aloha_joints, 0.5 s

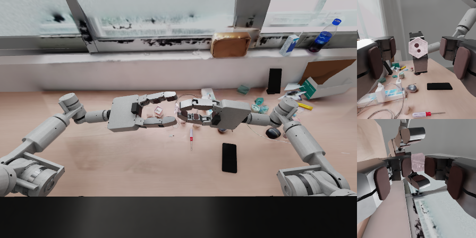R joints 127 -88 82 41 110 -89 -10, 463 -6 253, -1 97 23, 8 -23 97, 25. L joints -112 -81 112 -53 -124 86 117, 465 16 264, -4 -97 25, -99 0 -13, 102. Torso joints 351. Base. Head 0 58. Camera 65 -1 822, 53 0 -85, 0 -100 0
[-1.947, -1.406, 1.954, -0.930, -2.159, 1.498, 2.036, 1.00, 2.211, -1.544, 1.424, 0.721, 1.917, -1.551, -0.180, 0.25, 0.351, 0.000, 0.000, 0.000, 0.000, 1.012]

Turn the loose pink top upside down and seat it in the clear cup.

[-1.945, -1.410, 1.958, -0.941, -2.159, 1.486, 2.030, 0.99, 2.211, -1.544, 1.424, 0.721, 1.917, -1.551, -0.180, 0.24, 0.351, 0.000, 0.000, 0.000, 0.000, 1.011]
